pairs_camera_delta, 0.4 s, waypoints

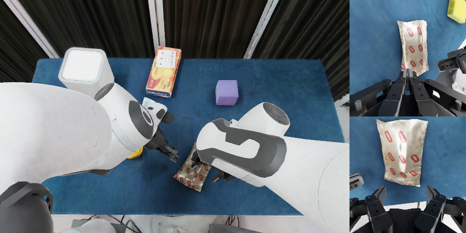R 95 175 773, -38 56 74, 86 51 6, 68. L -5 131 797, 51 58 64, 66 21 -72, 1. Camera 865, 0 -36 -93

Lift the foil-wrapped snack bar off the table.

R: position x=-6 y=+8 z=+8 rotation rx=+0.7 ry=-2.4 rz=-1.3 | L: position x=+9 y=+5 z=+10 rotation rx=-1.8 ry=-0.3 rz=-2.3 grip=-1
